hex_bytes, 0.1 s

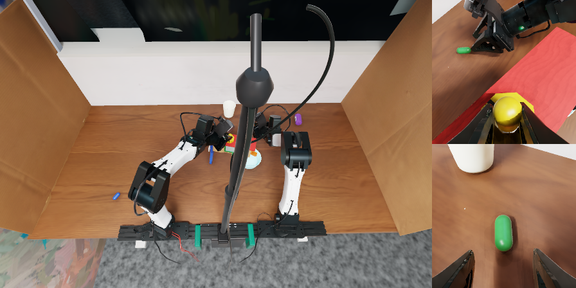R 217 954 743, -48 50 72, 84 1 55, 42. L 65 792 556, 71 53 46, 54 1 -84, 17. Camera 995, 1 84 55, 100 -1 0

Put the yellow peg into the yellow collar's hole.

800800800800800800890800800800800800800EF9
